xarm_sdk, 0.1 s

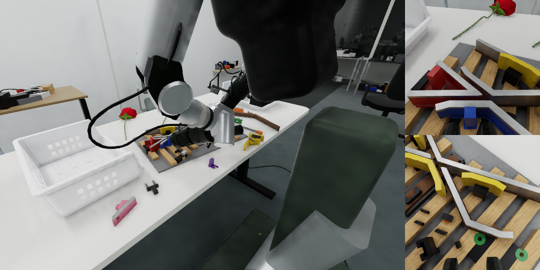R 255 -148 103, 51 34 -79, 57 -82 1, 27. L 263 114 70, 88 20 -42, 22 -97 0, 20. Camera -295 509 447, 62 -62 -48, -70 -71 0
right.set_servo_cartesian([255.4, -148.2, 102.7, 179.6, -37.9, 34.8])
right.set_gripper_position(252)
left.set_servo_cartesian([263.2, 114.3, 70.1, 179.8, -65.1, 13.1])
left.set_gripper_position(184)

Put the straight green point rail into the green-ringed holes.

right.set_servo_cartesian([250.4, -163.5, 97.9, 179.6, -37.9, 32.8])
right.set_gripper_position(257)
left.set_servo_cartesian([263.1, 114.2, 70.2, 179.7, -65.1, 13.3])
left.set_gripper_position(178)
